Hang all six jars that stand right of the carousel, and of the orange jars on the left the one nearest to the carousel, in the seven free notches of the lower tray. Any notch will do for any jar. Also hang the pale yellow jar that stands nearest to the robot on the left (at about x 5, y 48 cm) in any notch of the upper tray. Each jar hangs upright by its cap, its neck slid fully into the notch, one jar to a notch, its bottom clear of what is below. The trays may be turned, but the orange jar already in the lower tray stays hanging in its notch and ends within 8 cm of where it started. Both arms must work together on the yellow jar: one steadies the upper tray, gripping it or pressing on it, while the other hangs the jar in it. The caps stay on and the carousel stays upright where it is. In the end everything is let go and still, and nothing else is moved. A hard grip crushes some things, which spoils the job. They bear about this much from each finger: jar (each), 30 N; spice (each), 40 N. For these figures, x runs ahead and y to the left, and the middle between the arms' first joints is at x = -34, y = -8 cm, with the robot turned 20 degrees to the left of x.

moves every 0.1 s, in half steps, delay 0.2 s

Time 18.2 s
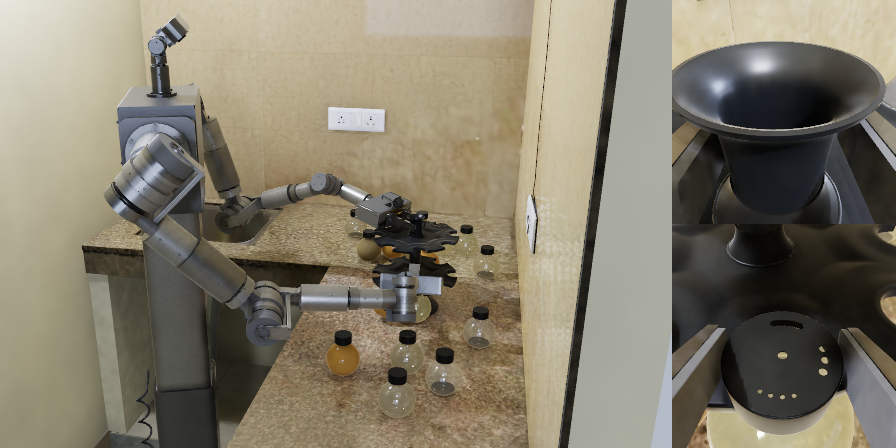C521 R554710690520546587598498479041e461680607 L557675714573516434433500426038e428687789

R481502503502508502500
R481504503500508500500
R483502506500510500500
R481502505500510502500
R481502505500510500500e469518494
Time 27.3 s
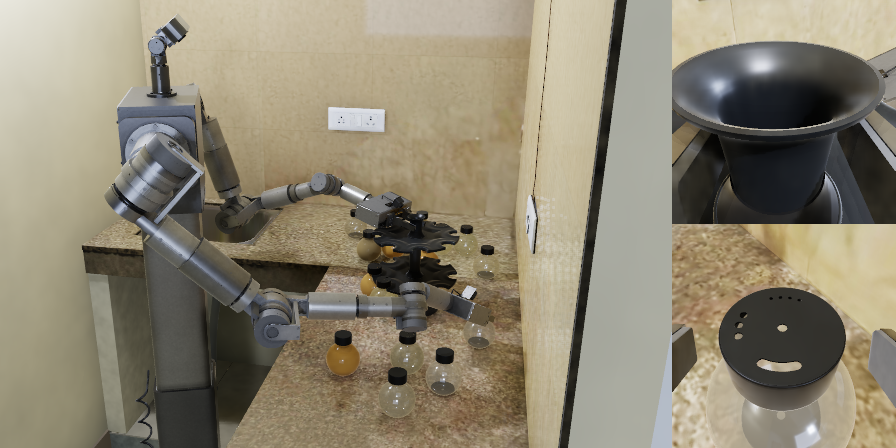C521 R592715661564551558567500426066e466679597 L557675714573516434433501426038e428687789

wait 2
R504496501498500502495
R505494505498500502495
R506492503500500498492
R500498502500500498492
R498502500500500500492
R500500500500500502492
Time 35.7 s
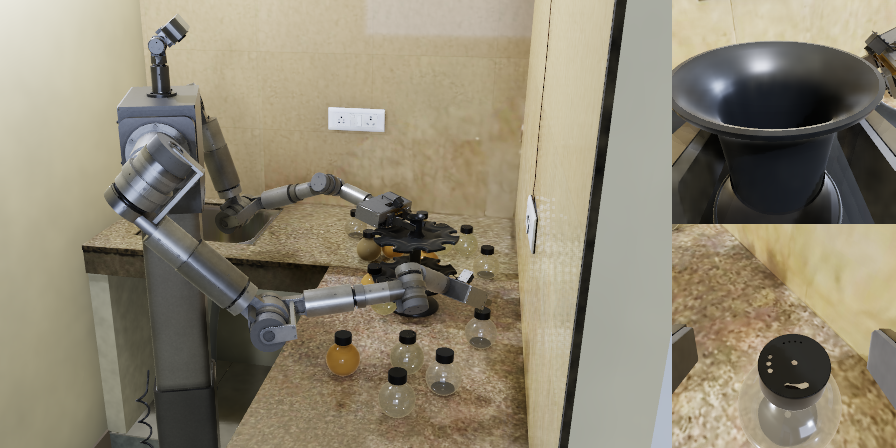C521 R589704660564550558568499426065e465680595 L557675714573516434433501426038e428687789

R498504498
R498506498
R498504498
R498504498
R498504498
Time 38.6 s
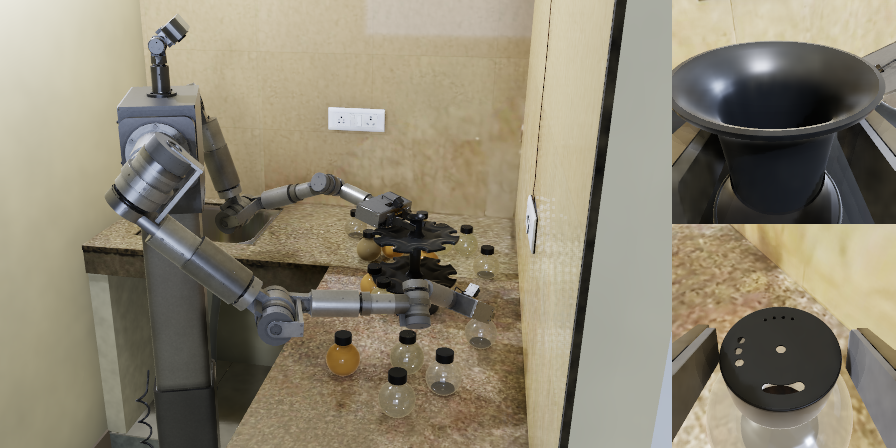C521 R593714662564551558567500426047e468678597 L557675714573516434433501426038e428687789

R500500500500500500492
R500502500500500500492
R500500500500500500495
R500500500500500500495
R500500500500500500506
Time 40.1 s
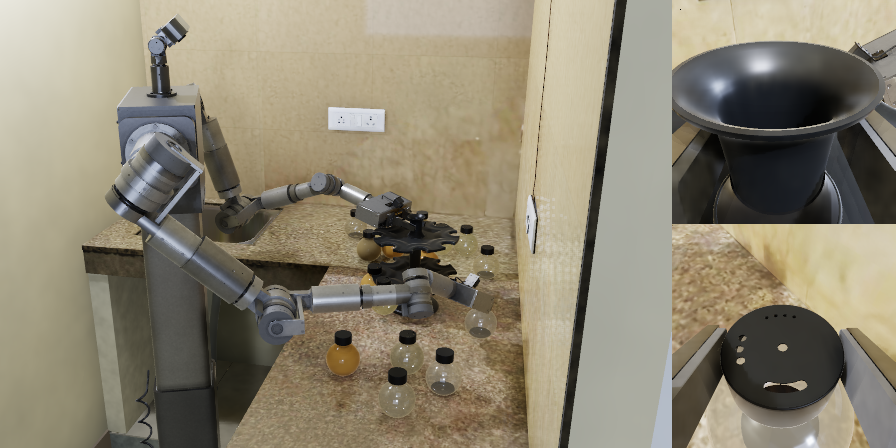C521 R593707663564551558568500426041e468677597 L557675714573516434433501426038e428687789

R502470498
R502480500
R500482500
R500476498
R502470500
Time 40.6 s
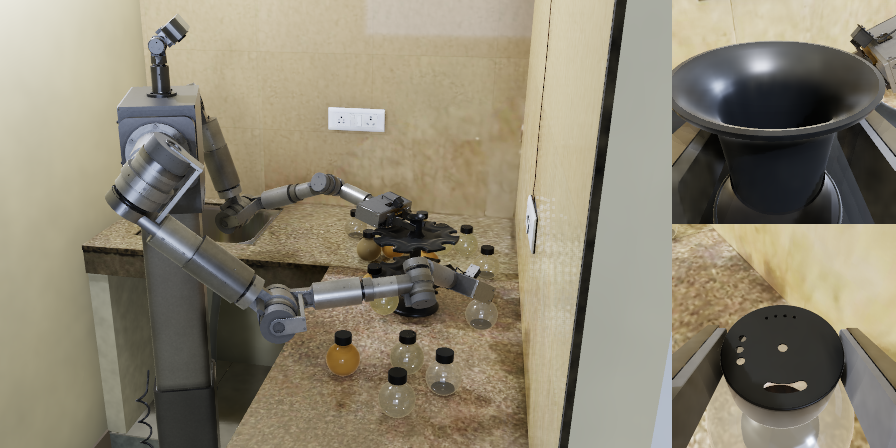C521 R593701663564551558568500426041e469677597 L557675714573516434433501426038e428687789

R502470500
R500480500
R500492498
hold
hold
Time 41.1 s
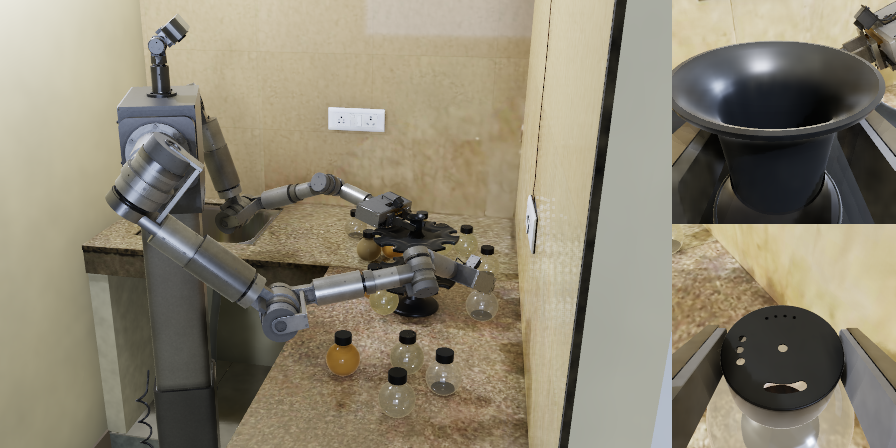C521 R593695663564550558568500426041e470676597 L557675714573516434433501426038e428687789

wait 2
R494506503500498500500e498502502
R476520513498490502500e494504503
R454536526495478505500e491506505
R434546537495468505500e489508507
R417548543497462504500e485510508
R405544547501458504500e481512509
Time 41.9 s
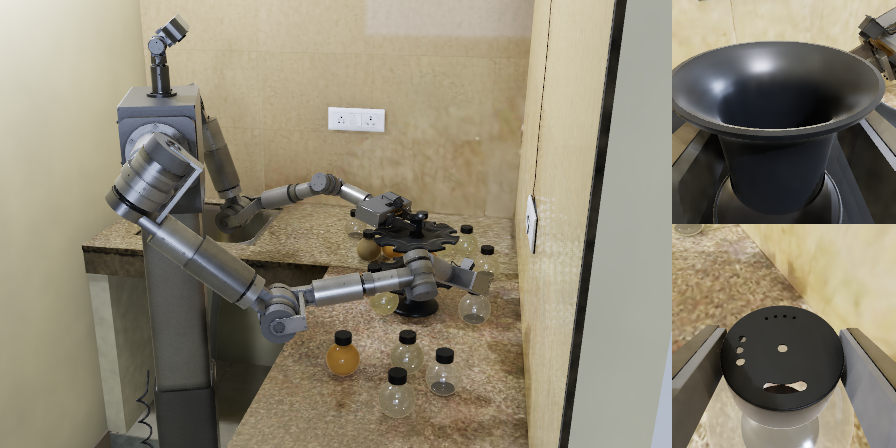C521 R587700666556553564576498435041e469676597 L557675714573516434433501426038e428687789

R399538546504456503500e481512509
R401526543506458497500e481512509
R408516538511460495500e481512507
R419510531511466495500e485508508
R440502522511476495500e487508506
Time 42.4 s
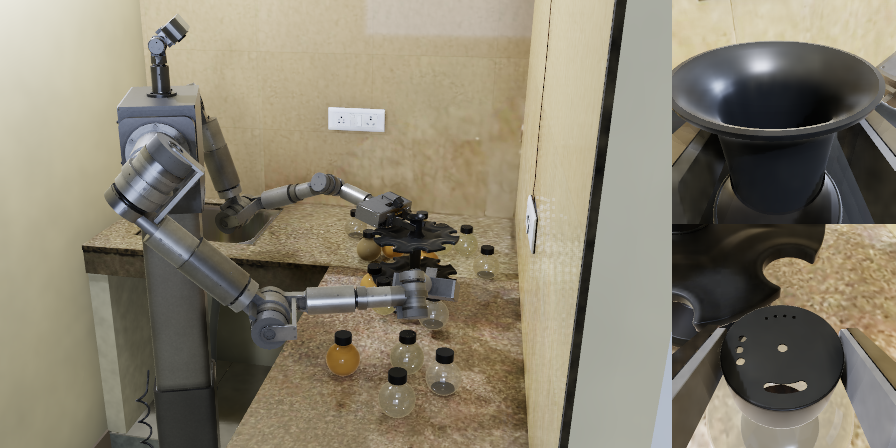C521 R564708676529553580594499467041e465679599 L557675714573516434433501426038e428687789

R464500513506486497500e492504503
R487502504e498502502
hold
hold
hold
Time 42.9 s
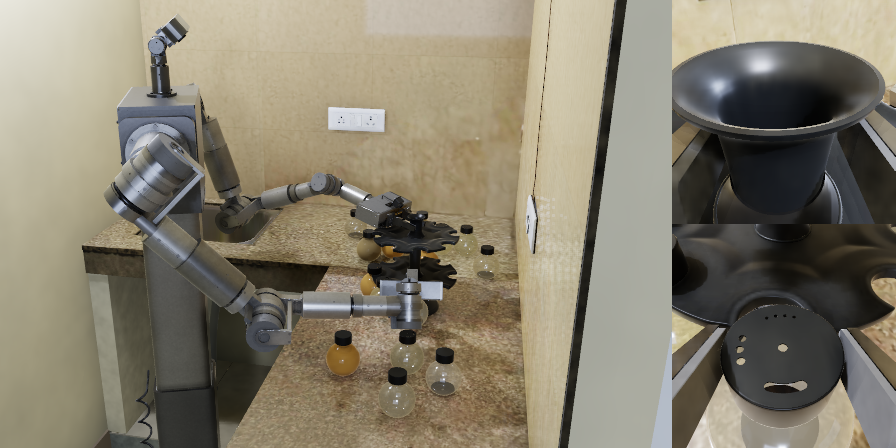C521 R550710681514546588599497486041e463681600 L557675714573516434433501426038e428687789

hold
R493500509 L500502500
R483502518
R486502514
R496502514
R502500516
R501498518
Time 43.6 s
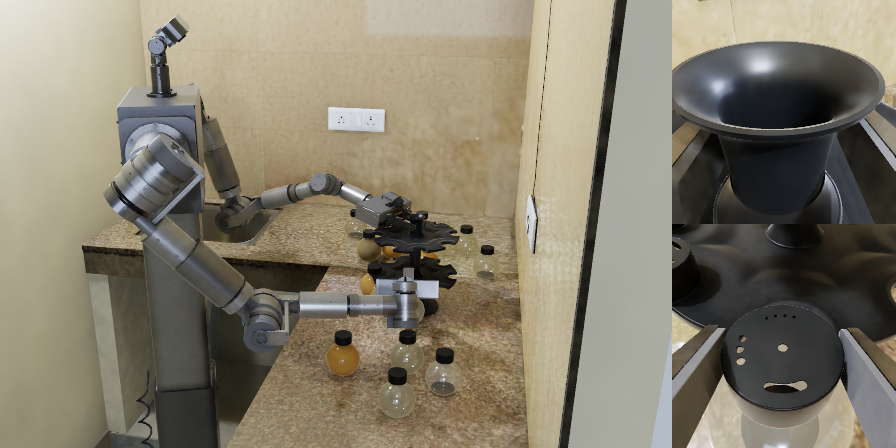C521 R548710684514545588599497486041e461682601 L557675714573516434433501426038e428687789

R502498516
R502500514
R502502514
R502502512
R502502512
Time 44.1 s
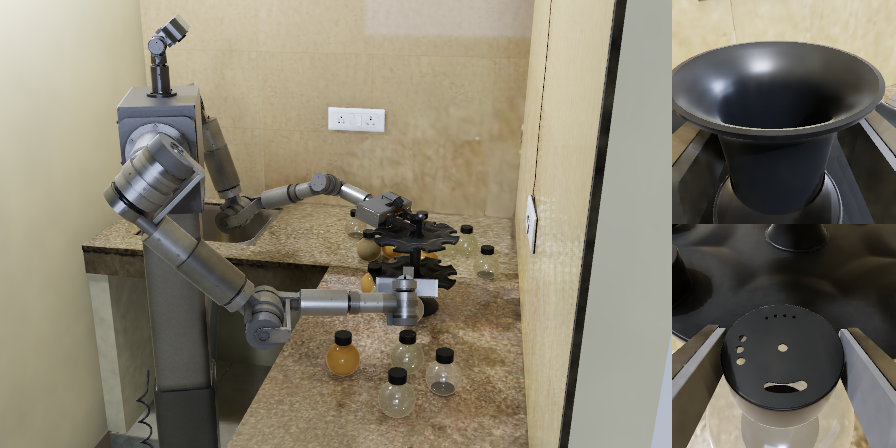C521 R548711687514546588599497486041e461681603 L557675714573516434433501426038e428687789

R503504510
R503504510
R501502508
R499502506
R493502505500508500500
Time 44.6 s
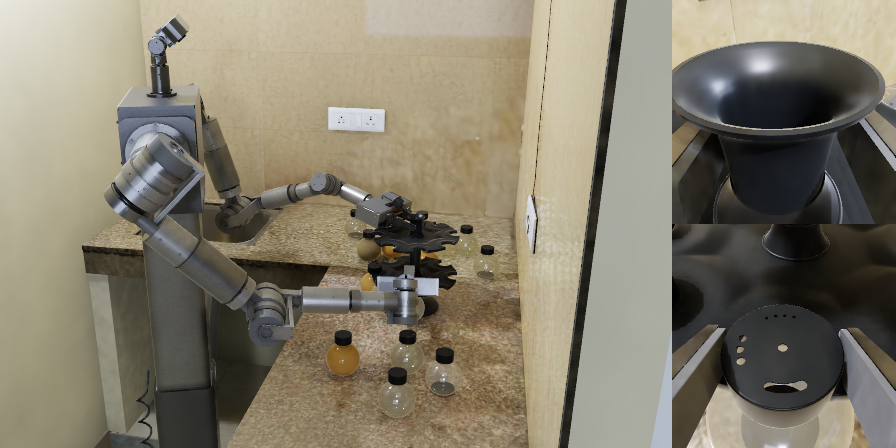C521 R549711690514545588599498486041e462680605 L557675714573516434433501426038e428687789

R487502504502516502500
R479504505502516502500
R479504507500516500500
R481502507500516500500
R481504507502518502500
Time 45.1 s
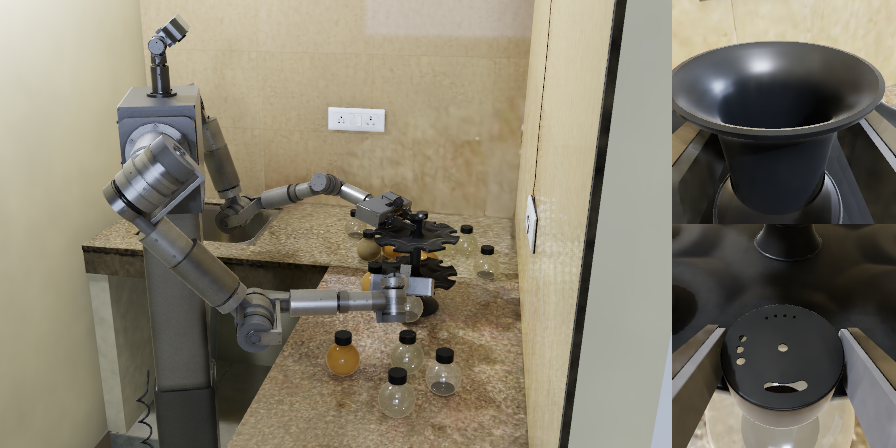C521 R548711691522546586597498477041e456684606 L557675714574516434433501426038e428687789

R481504507502518502500
R479502509502516502500
R481502509500516502500e456518500
R482502510500516502500e458516496
R485504506500508500500
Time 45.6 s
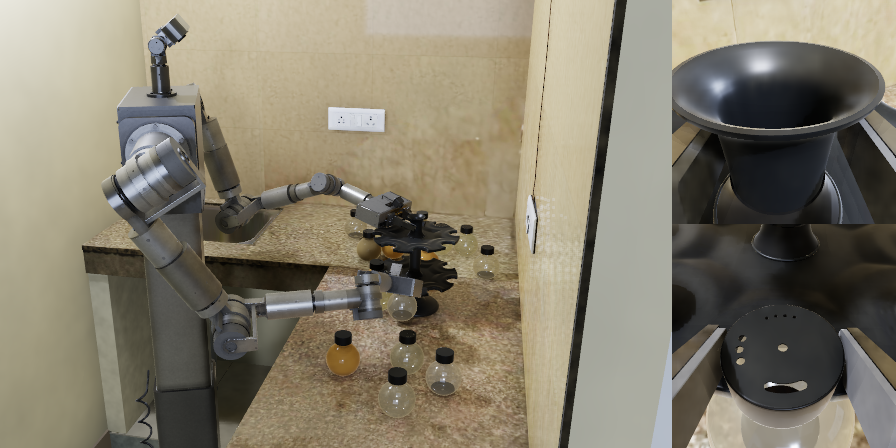C521 R544711693537545581591499459041e441689609 L557675714574516434433501426038e428687789

R487502506500508500500
R489500507500514500500
R489500507502510500500
R487502506502508502500e483508490
R491502507500510502500e484508486
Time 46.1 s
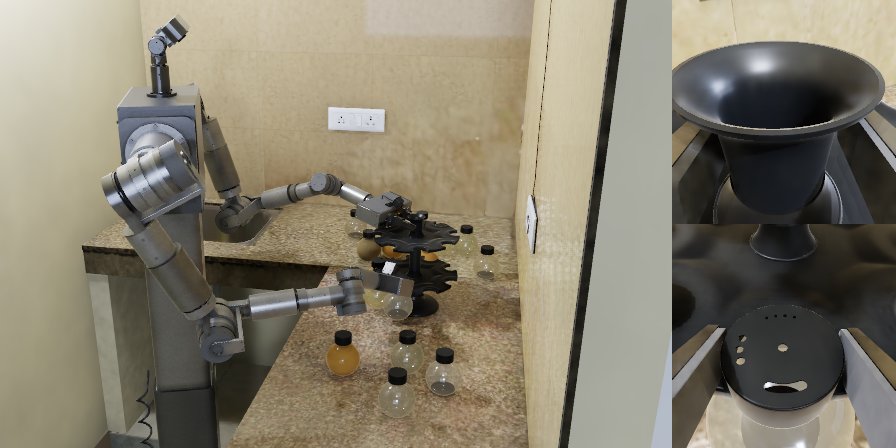C521 R541711694546545577586499449041e433692610 L557675714574516434433501426038e428687789

R489504507498508500500
R491502505500506500500
R493500505502506500500
R493500505502508498500e488506488
R491500505502508498500e488508484
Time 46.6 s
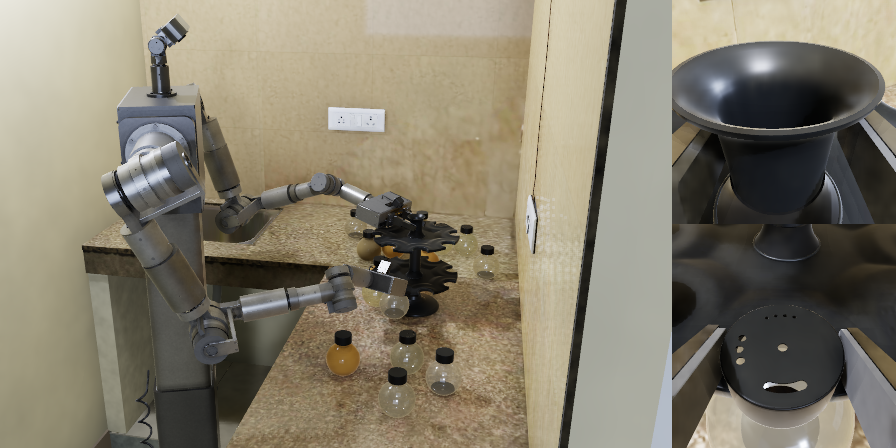C521 R540711696552545573582500442041e428693610 L558675714574516434433501426038e428687789

R492504503
R494504503502504500500
hold
R495500503500504500500
R495500503500506500500e498504488
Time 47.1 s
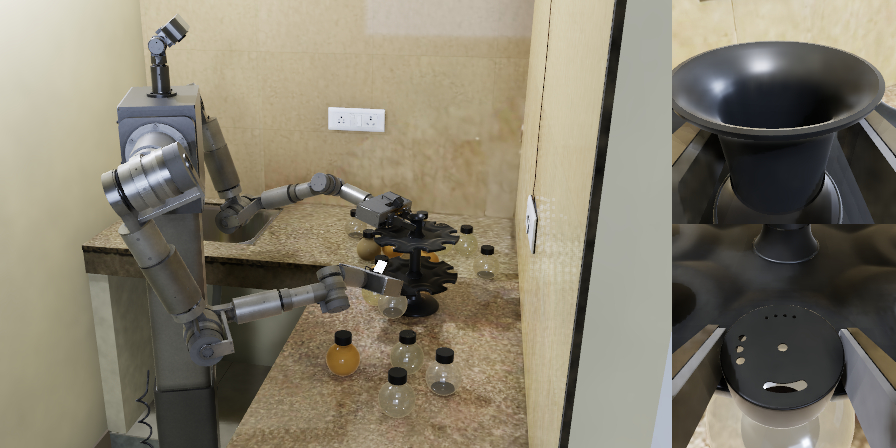C521 R538711696556543571578500438041e425694609 L558675714574516434433501426038e428687789

R495500505502506500500e499506482
R496502501500504498500
R496500501502504498500
R495502503502504500500
R495502503500504500500
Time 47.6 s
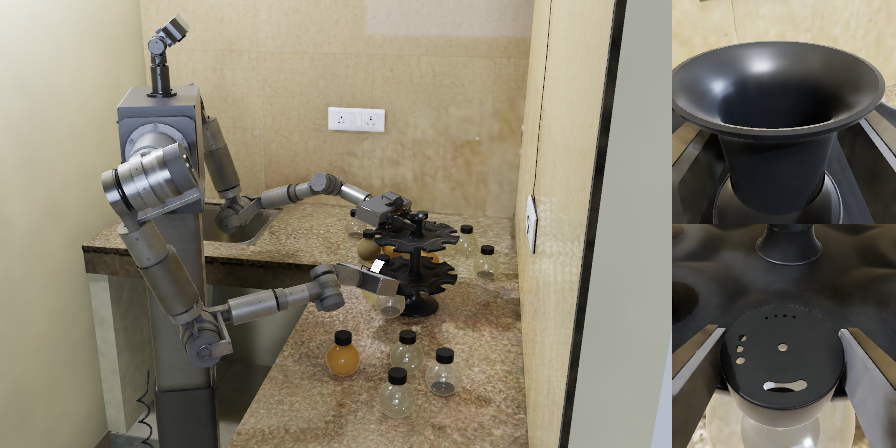C521 R537711698559542569575501434041e423695608 L558675714574516434433501426038e428687789

R497500504
R499500504502502498500e509504481
R501500504e514506474
R500502502
hold
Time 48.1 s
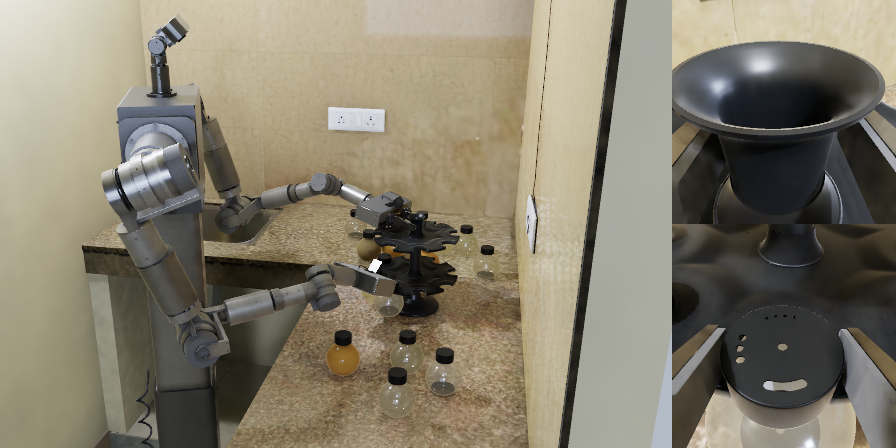C521 R536711699562540567573502432041e421695608 L558675714574516434433501426038e428687789

hold
hold
R500500500500500500525
R502500500500500500525
R502500500500500500509
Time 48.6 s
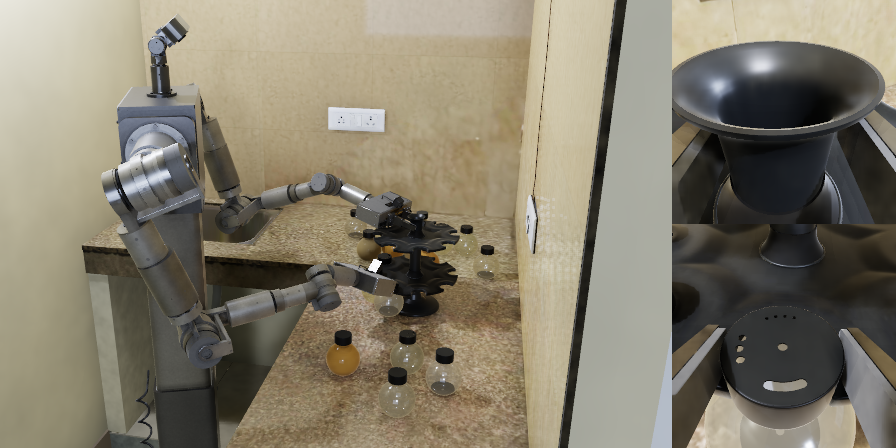C521 R536711699562540568573502432049e422696606 L558675714574516434433501426038e428687789

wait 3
R500496500
R500492498
R497484495
R491478491
R493482491e502504484
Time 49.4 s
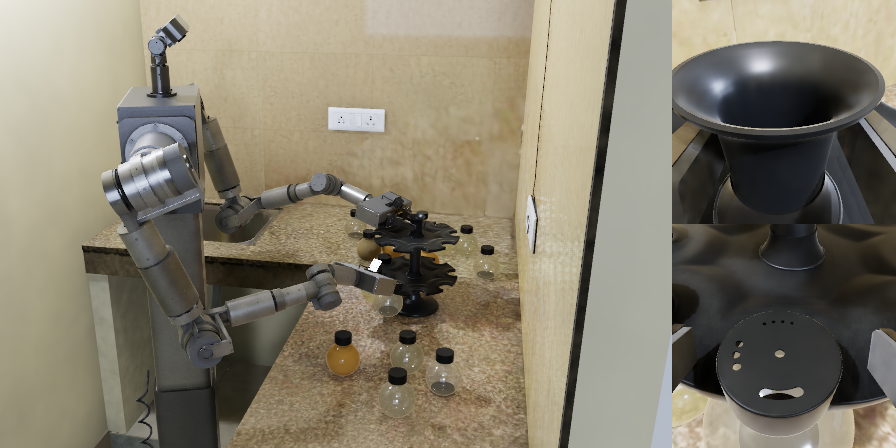C521 R536711699562541567573501432066e423696606 L557675714574516434433501426038e428687789

R491482489e503504480
R490480486
R490478486
R490482488
R495492493
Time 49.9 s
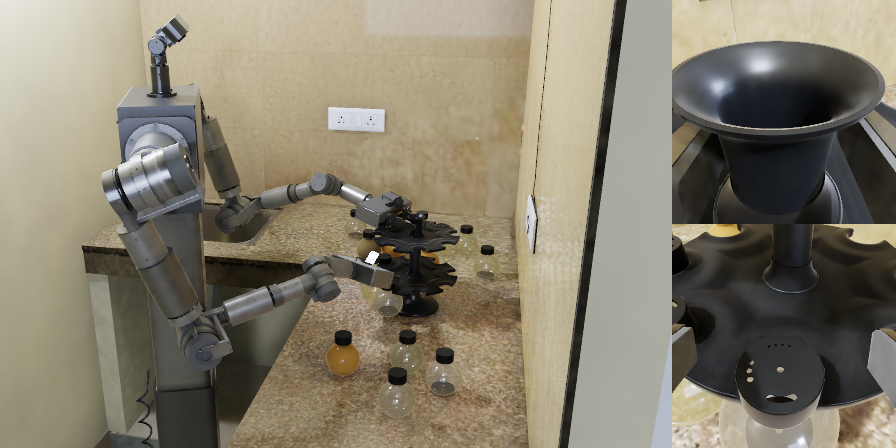C521 R534704696562540568574501432066e422696604 L557675714574516434433501426038e428687789

hold
hold
hold
R504504488500498502500e505500493
R511512463495494505500e517500482
R522518430491488507500e530500470
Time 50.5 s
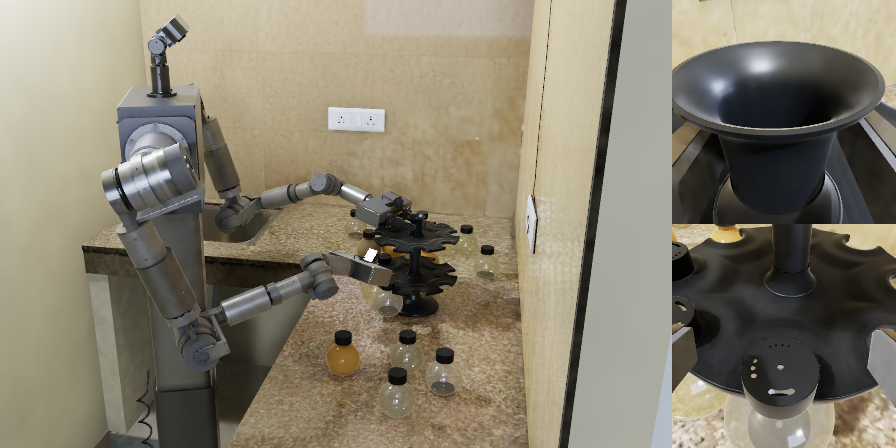C521 R533702695561540568574501432066e422696603 L557675714574516434433501426038e428687789

R527510405491482507500e542498459
R528494389493478505500e549496452
R520474390498476500500e547494450
R512462399501478496500e543492452
R507460418503482494500e536492461
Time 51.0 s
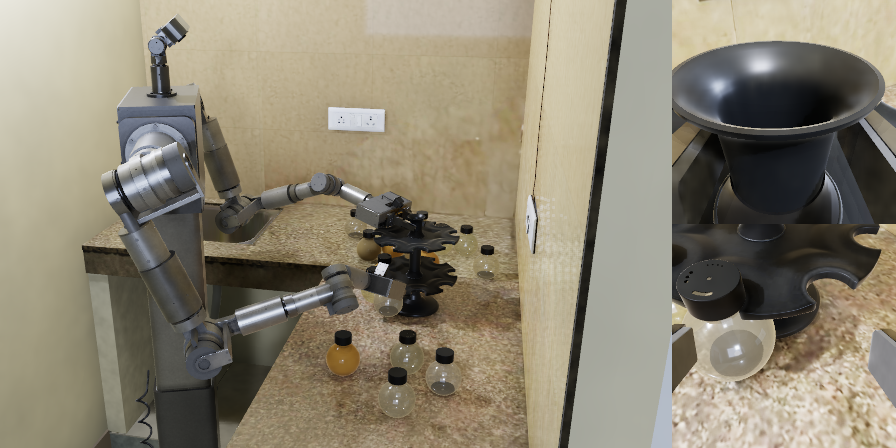C521 R536704674546548574584502446066e430696595 L557675714574516434433501426038e428687789

R507470449503488494500e523494477
R505488478e511496491
R503496494
hold
hold
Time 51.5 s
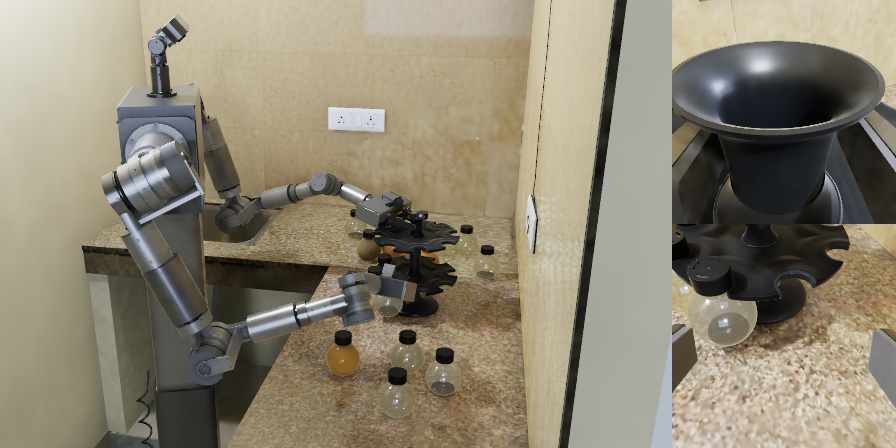C521 R537698660539545580590500457066e437695587 L557675714574516434433501426038e428687789

hold
R506512485496498501500e509498493
R518540442490488503500e534488474
R527558395485476504500e561478454
R527548366489472507500e577466440
R523522362497472504500e576460436
R515498381504476501500e565460442
